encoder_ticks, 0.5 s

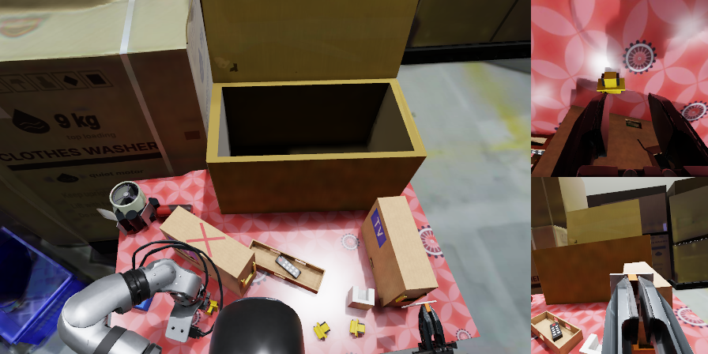R joints 49 -56 10 -8 96 -76 50, 137 -321 205, 94 10 33, 14 -99 -9, 8. L joints -111 83 -117 -29 29 -45 -49, 177 170 71, -1 3 -100, 26 97 3, 38. Camera 3 0 899, 55 1 -83, 0 -100 0
2603,1414,2162,1960,3137,1182,2620,8,788,2987,712,1720,2374,1540,1494,38

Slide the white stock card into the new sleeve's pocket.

2617,1342,2126,1992,3039,1209,2441,0,788,2987,712,1720,2374,1540,1494,39
